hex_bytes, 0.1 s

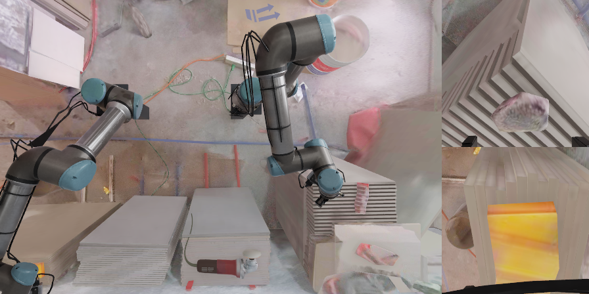R -804 1099 -544, -47 88 1, 1 2 -100, 87. L 484 1111 -207, 37 88 -31, 64 -1 77, 81. Camera 1183, 2 100 0, 100 -2 0

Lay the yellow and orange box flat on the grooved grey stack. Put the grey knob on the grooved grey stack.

8237FF841800800800000823801842800800800159
